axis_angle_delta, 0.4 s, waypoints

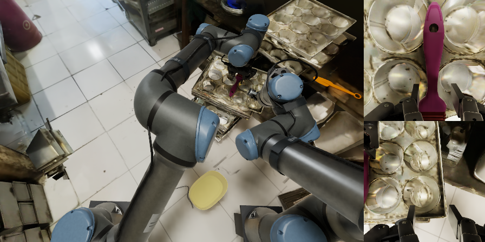R 491 -325 384, 44 -23 -87, -47 -88 0, 44. L 666 -263 315, 1 -4 -100, 43 90 -3, 41. Camera 76 1 1007, 44 2 -90, 3 -100 -1

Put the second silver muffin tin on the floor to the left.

right position: 0.0 0.0 0.0; rotation: -0.69 -0.36 -0.62 0.1; gripper: 4.4
left position: -0.2 -0.1 -2.8; rotation: 0.79 0.60 0.13 0.2; gripper: 4.1
